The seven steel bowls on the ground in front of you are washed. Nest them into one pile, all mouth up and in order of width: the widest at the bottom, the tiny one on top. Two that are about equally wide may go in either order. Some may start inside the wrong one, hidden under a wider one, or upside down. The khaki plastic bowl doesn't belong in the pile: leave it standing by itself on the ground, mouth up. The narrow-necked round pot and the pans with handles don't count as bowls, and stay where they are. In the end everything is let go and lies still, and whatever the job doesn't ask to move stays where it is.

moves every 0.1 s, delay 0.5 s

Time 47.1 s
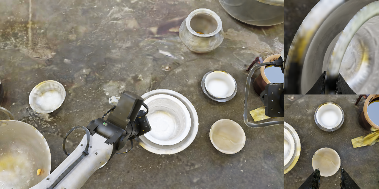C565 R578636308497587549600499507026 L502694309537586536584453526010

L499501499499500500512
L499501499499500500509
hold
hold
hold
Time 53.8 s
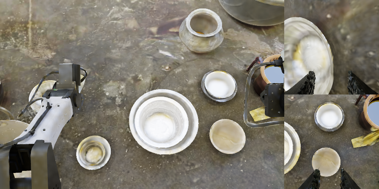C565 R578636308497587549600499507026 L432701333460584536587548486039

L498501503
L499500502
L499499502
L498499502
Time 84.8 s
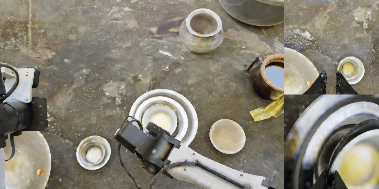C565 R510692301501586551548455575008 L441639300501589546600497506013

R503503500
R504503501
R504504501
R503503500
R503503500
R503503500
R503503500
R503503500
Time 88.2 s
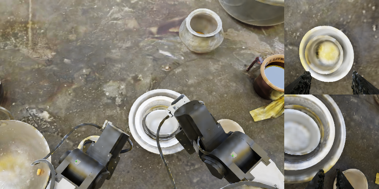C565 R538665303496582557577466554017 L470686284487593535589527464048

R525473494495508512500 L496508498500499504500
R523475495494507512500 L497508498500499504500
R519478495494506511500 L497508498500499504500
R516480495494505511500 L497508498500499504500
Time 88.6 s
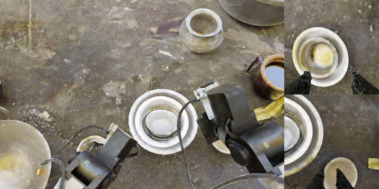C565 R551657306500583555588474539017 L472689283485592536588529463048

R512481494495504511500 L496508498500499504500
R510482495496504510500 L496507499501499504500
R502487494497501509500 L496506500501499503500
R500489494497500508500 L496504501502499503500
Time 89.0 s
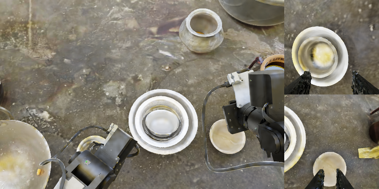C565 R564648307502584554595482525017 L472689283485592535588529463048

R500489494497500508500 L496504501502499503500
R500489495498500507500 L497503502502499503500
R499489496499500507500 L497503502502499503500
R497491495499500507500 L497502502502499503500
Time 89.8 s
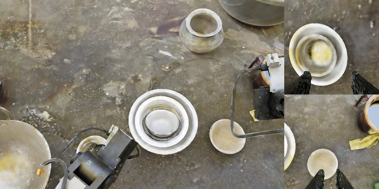C565 R575640309502587550599492511017 L472690282484593534588529462048

R496491496500499506500 L497503502502499502500
R495492496500499506500 L498502502
R493493495500498506500 L499501502
R492494496500498506500
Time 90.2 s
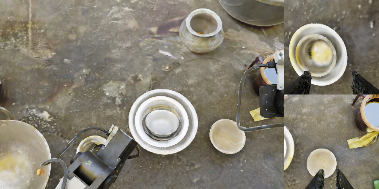C565 R578638309502587549599493508017 L472690282484593534588529462048

R491494496500497506500
R490495496500497505500
R490495496501497505500
R490495496501497505500
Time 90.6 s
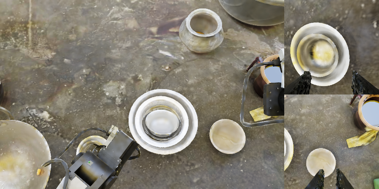C565 R579637309502588548600494505017 L471691282482592535588531463048

R490495496501497505500
R490495496501497505500
R490495496501497505500
R491495496501497505500
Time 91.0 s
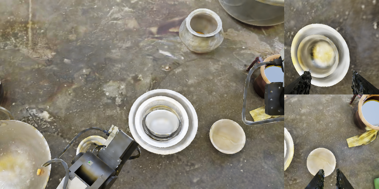C565 R580637309502588548600495505017 L471691283482592536588531464048

R492495496501498504500
R495495497
R496495497
R496495497
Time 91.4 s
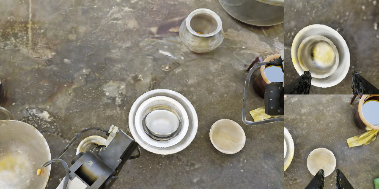C565 R579637309501588548600496506017 L471691283482592536588531464048

R496496498
R497496498
R497496498
R497496498
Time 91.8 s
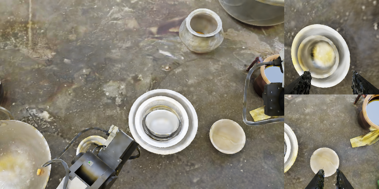C565 R578637309498588548600498507017 L471691283482592536588531464048

R497496498
R497496498
R497496498
R498497498
R499498498
R499498498
R499498498
R499498499
R499498499
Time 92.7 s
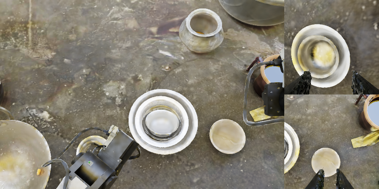C565 R578636308497588548600499508017 L471691283482592536588531464048

R499498499
R499498499
R499498499
R499498499
R500498499
R500498499 L505498501498499500460
L509495502497498499460
L520489506495496497480
L530480509494495494500
L537477509492493492500
L538480503489492491500
L537482499486491491500
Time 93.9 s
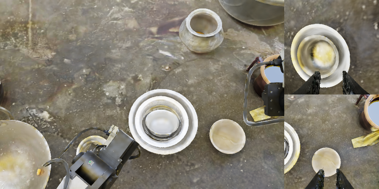C565 R578636308497588548600500508017 L471691283481592535588531464017

L537484497485491491500
L538485496484491492500
L539487495484491492500
L539490494483491492500
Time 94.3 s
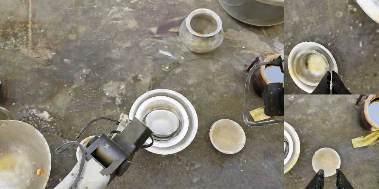C565 R577636308497587548600499508017 L481686289484593533591527468004

L537492494483491492500
L535496492484492493500
L532499489484493493500
L523500486486495495500
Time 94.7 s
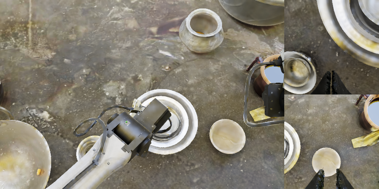C565 R577636308497587549600499508017 L493682294489597524595517474004

L519501486487496496500
L517500487489497496500
L517501488489498496500
L513500487490499497500
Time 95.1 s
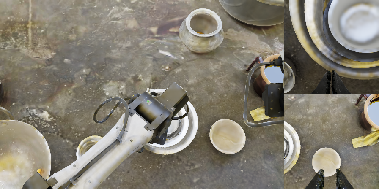C565 R577636308497587549600499508017 L505680298495599514598508480004

L511500487491499497500
L511500487491499498500
L512500488492499498500
L511500489492500498500
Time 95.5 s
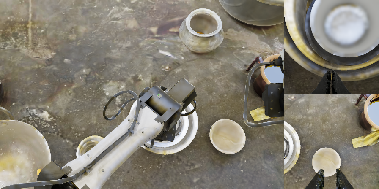C565 R577636308497587549600499508017 L511681298499600508599503484004

L506500491494500499500
L504500495495499501500
L503499495496499501500
L503499494496500501500
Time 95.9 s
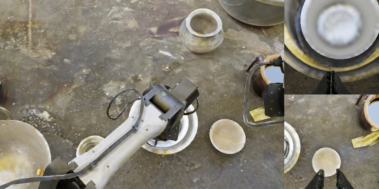C565 R577636308497587549600499508017 L513682298500600505599500485004

L502498492495500500500
L502497492495500500500
L502498492495500500500
L502498492495500500500
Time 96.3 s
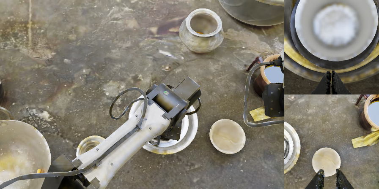C565 R577636308497587549600499508017 L515683298501600504599500486004

L502497492495500500500
L502497492495500500500
L502498492495500500500
L502498491495500500500
L502498491495500500500
L502498491495501500500
L502498491495501500500
L502501494497501501500
L503503496499501501500
L503505495
L502507493498502502500
L501509494497502502500
L502509495497501502500
L502510496496501502500
L501511496496501503500
L501511495496501503500
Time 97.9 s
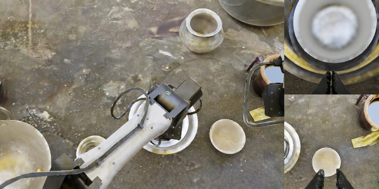C565 R577636308497587549600499508017 L515684298500600504599500486004

L501510495496501503500
L501509494496501503500
L501509493496502503500
L501509491496502503500
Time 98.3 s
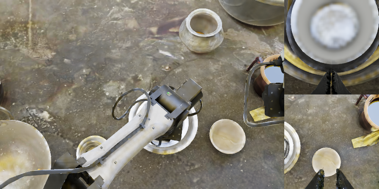C565 R577636308497587549600499508017 L515685298499600503599501486004

L500509491496502503500
L500510491496502503500
L500511491495502503500
L500512492495501503500
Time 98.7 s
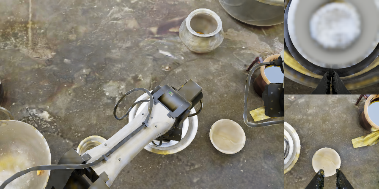C565 R577636308497587549600499508017 L515687298498600502599503486004

L500512493495501503500
L500512493495501503500
L501511494496501503500
L501509494496501503500
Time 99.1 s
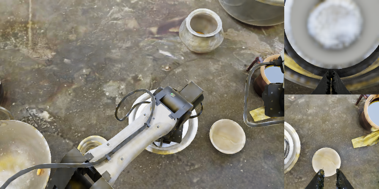C565 R577636308497587549600499508017 L515689297496600500599504485004

L501507494497501502500
L501506494497501502500
L500505494497501502500
L500505494497501502500
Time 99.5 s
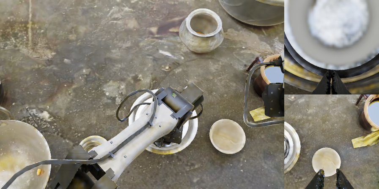C565 R577636308497587549600499508017 L515691297495600499599505485004

L500505494497501502500
L500505494497501502500
L500505494497501502500
L500504495497501502500
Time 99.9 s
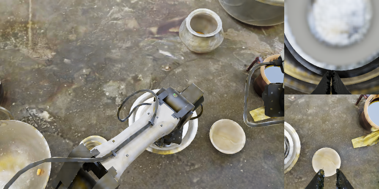C565 R577636308497587549600499508017 L515692297494600498599506484004

L500503495
L499501496
L499499497
L499499497
L499499497
L499499497
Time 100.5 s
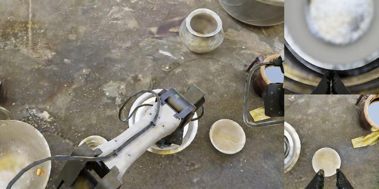C565 R577636308497587549600499508017 L515693296493600497598507483004

L499499497
L499499497
L499499497
L499499497
L498499497
L498496499499498500500
L499493500500496499500
L503491500502490498500
L506489500503486497500
L511489501504482497500
L516488502504479496500
L519489503504477496500
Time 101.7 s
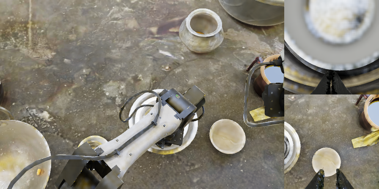C565 R577636308497587549600499508017 L516693296492600497598507484004

L518492504503476497500
L515497504502476498500
L512498504501477498500
L509499504501481498500
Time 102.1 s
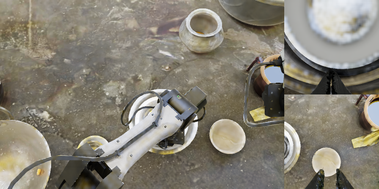C565 R577636308497587549600499508017 L517692295493600498600507496004

L507499504501484499500
L505500502500489499500
L504501502500493499500
L503503501499496500500
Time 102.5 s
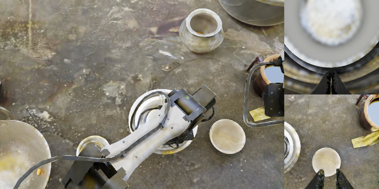C565 R577636308497587549600499508017 L522692296495600500598505517004

L503504501
L502506502
L501506502498499501500
L501506502
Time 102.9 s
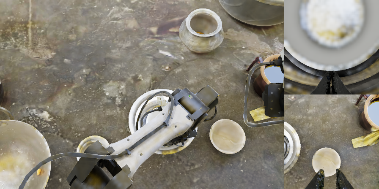C565 R577636308497587549600499508017 L524692297495600500595505530004

L501507503
L499507502498498501500
L499507503
L499507503
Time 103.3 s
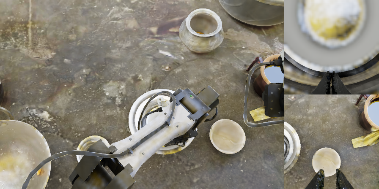C565 R577636308497587549600499508017 L524693297494600499595506532004

L499506502
L498505502
L498505502
L499505502
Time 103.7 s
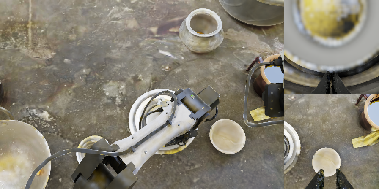C565 R577636308497587549600499508017 L525695297494600499595507532004

L499505502
L498505502
L498505502
L498505502
L498505502
L499505502
L499505502
L499504501
L499503502
L498503502
L498502502
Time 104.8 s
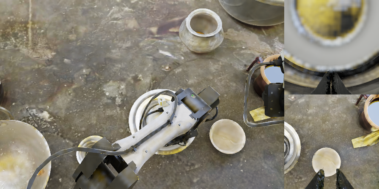C565 R577636308497587549600499508017 L525695297493600498594507532004

L498502502
L498502502
L498502502
L498503502
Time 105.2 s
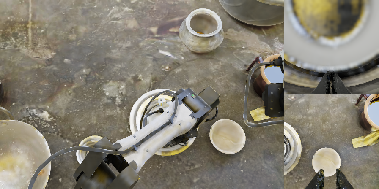C565 R577636308497587549600499508017 L525696297494600497594507532004

L498502502
L498502502
L498500502
L498498502501500500500
L498496502
L498495502502500499500
L498492502
L498490502503500498500
L498487502503500498500
L498485502504500497500
L498479502505500496500
L499473502506500494500
L497460502509501492500
L495449502512501489500
L483449498513507491500
L472455495514512494500
L463470495514516499500
L460482497514519502500
L461490500514520504500
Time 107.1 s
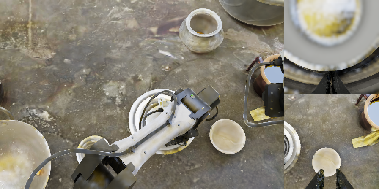C565 R577636308497587549600499508017 L525693297496600499594504532004

L462492502514521504500
L463492503514522504500
L463491503514522503500
L463492503515523504500
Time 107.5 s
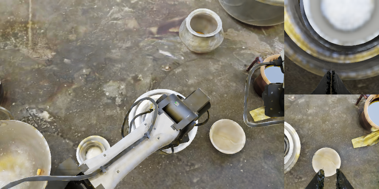C565 R577636308497587549600500508017 L516685292497600505597502524004

L463493503515523504500
L464493503515522504500
L464494504515522505500
L468493508515521505500
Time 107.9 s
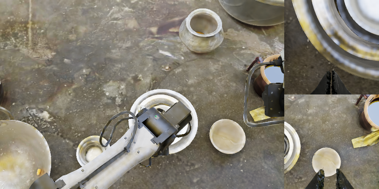C565 R577636308497587549600500508017 L502688288489599510599511506004

L471493510516519504500
L483490513514514502500
L486489514514513502500
L488489515514512501500
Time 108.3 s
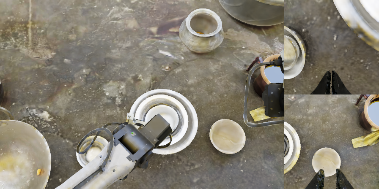C565 R577636308497587549600500508017 L488690284484597517597519487004

L488491513513509501500
L489489513513508500500
L492489513513507500500
L493489512512506499500
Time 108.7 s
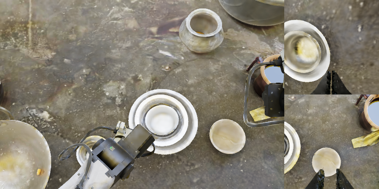C565 R577636308497587549600500508017 L478692282480595525593526473004

L496490510510505498500
L498490508508504498500
L499492505507504497500
L499493503506504497500
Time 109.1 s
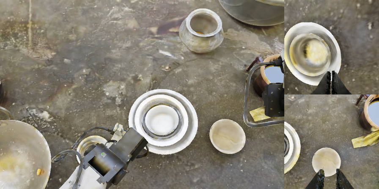C565 R577636308497587549600500508017 L474692282479593530589531466004

L499493503506503497500
L501492505506502496500
L501491505506502496500
L501491505506501496500
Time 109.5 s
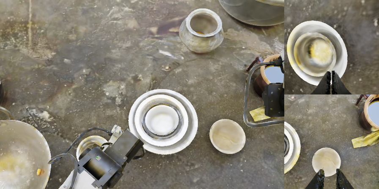C565 R577636308497587549600500508017 L472693282479592531587533463004

L502491506506501496500
L502491506506501496500
L502491506507501496500
L503491507507501495500
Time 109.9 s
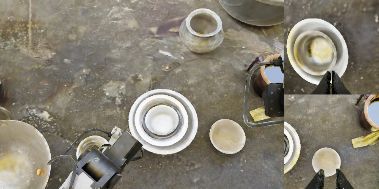C565 R577636308497587549600500508017 L471693281478592531586533462004

L503491507507501495500
L503491506507501496500
L502491506507501496500
L502491506507501496500
L503491506507501496500
L503491506507501496500
L500491509505504494540
L498491512504506492540
L494492518502511487521
L494492522501517483500
L495492527500522480500
L498491529500527479500
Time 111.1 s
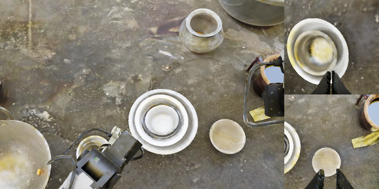C565 R577636308497587549600500508017 L471693281478593531586533461014

L501489532501530478500
L503486536503532478500
L509483532507526483500
L510483528508525483500
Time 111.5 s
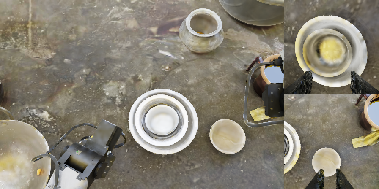C565 R577636308497587549600500508017 L464693284485596525588525459045

L508483524506523482500
L504483523504521481500
L504484519503519482500
L507484511503518483500
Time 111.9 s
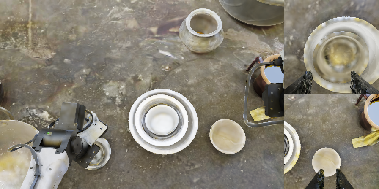C565 R577636308497587549600500508017 L458695289505599514583504444045

L508483508503516485500
L506484507504512489500
L505485507506509493500
L503487507506506496500
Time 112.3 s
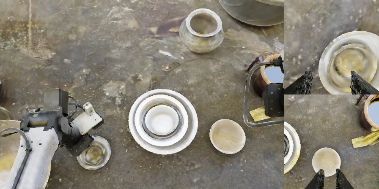C565 R577636308497587549600500508017 L457695296521597510572492431045

L501487509507505497500
L500487509507504497500
L501487508506503497500
L502487507506503497500
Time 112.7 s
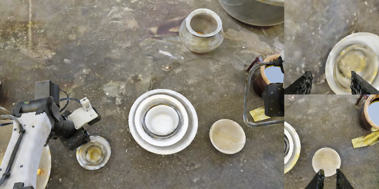C565 R577636308497587549600500508017 L456694299531595505562483424045

L503487506506502497500
L503488505506502497500
L503488505505502497500
L503488505505502497500
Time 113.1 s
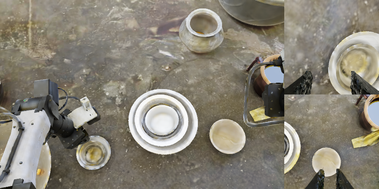C565 R577636308497587549600500508017 L455694300531595505560484422045

L503488505505502497500
L503487505506502497500
L503487505506502497500
L504488504505501497500
L504488504505501497500
L504488504505501497500
L504488504505501497500
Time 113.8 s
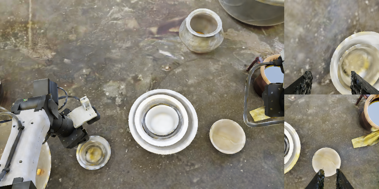C565 R577636308497587549600500508017 L455694300531595505559484421045

L505496502502501496500
L505503501498501495500
L505511498494501495500
L505516497492501495500
L504515496493501496500
L504508497496501497500
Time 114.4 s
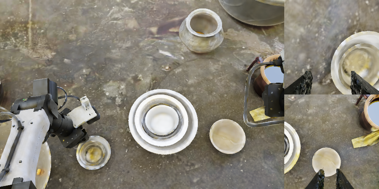C565 R577636308497587549600500508017 L455694300531595505559485421045

L504506498497501497500
L504506498497501497500
L504507498496501497500
L504507498496500497500
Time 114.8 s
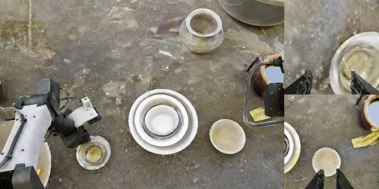C565 R577636308497587549600500508017 L456699300534594498558477422045

L503504499498500497500
L503503499498500497500
L503503499498500497500
L503502500499500497500
